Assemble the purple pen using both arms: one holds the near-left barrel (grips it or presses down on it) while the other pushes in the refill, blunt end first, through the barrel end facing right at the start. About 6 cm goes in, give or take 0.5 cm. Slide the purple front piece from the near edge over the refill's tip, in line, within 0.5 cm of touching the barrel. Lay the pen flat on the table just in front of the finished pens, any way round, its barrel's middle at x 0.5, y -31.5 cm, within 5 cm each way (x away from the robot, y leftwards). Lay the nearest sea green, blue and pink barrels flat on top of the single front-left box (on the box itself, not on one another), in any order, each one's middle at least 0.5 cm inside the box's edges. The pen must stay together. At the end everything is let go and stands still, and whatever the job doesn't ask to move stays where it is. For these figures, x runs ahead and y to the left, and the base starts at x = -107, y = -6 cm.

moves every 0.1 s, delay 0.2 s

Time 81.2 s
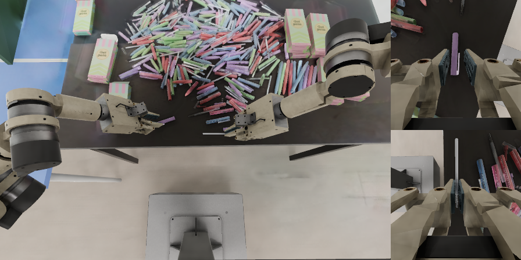C574 R523636286458591500501500600004e614537285 L470639298547586519538500408021e386603256 E500574

L507504504
L507505504500502500500
L508507504
L505505502
L502505500
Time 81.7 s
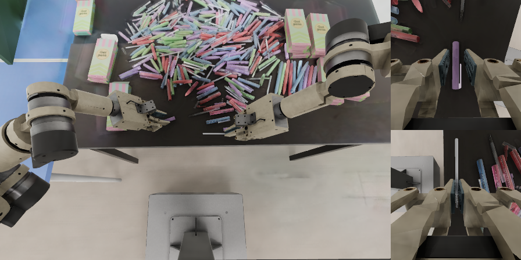C574 R523636286458591500501500600004e614537285 L475642301547586517535500406021e388602257 E500574

L500507500
L500507500
L500506500
L500504500
L500502500
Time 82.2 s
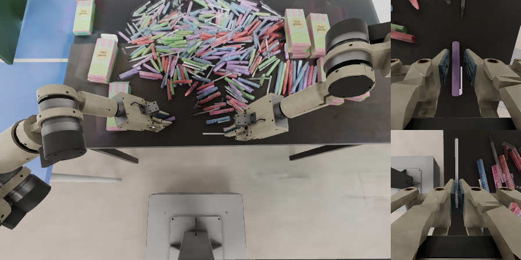C574 R523636286458591500501500600004e614537285 L475645301547586517534500406021e389603257 E500574

L500501500500501500479
L499501500500501500479
L499500500501500500489
L500500500501500500490
L500501500500500500490
